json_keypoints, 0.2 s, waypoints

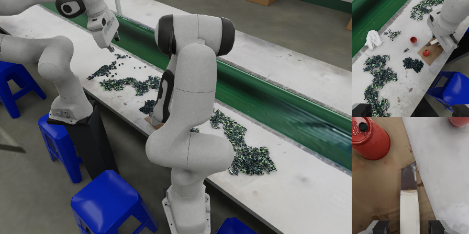R 255 -55 26, 1 -1 -100, 90 -44 1, 38. L 212 237 376, 17 -20 -96, -80 -60 -1, 78. Camera -339 -629 941, 51 46 -73, 67 -74 -1
{"right": {"points": [254.1, -54.0, 146.3, 229.4, -42.5, 25.9, 281.3, -67.6, 26.7]}, "left": {"points": [191.9, 261.4, 492.3, 172.8, 207.8, 375.9, 251.0, 266.4, 377.0]}}

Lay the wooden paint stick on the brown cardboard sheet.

{"right": {"points": [254.4, -50.4, 135.5, 228.7, -37.7, 15.5, 280.5, -62.8, 15.5]}, "left": {"points": [192.0, 261.4, 492.3, 172.8, 207.7, 375.9, 251.0, 266.3, 377.1]}}
